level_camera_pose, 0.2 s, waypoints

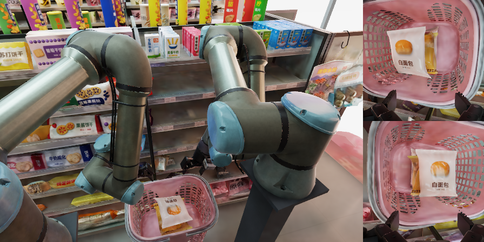R 48 776 653, -34 94 1, -91 -32 -27, 87. L -175 775 596, 29 94 18, -92 33 -20, 87. Camera 343, 0 59 81, 100 0 0
R512694413466594501409468473087 L456694399529594518408533480087

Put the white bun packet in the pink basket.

done
